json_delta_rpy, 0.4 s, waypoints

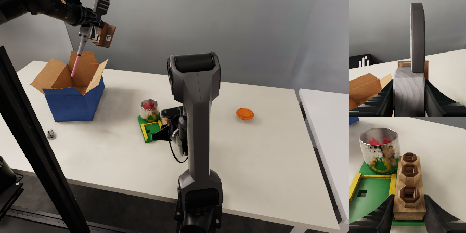R 314 -158 43, 78 40 -48, 47 -89 1, 36. L 399 120 371, 83 -17 -53, -20 -98 0, 34. Camera -316 -294 630, 75 15 -64, 20 -98 1

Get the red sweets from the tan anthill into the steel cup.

{"right": {"position": {"x": -4.1, "y": -1.2, "z": -1.1}, "rotation": {"roll": -0.4, "pitch": 0.7, "yaw": -0.4}, "grip": 0.00}, "left": {"position": {"x": 0.0, "y": -0.1, "z": 0.1}, "rotation": {"roll": 0.1, "pitch": 0.1, "yaw": 0.0}, "grip": 0.00}}
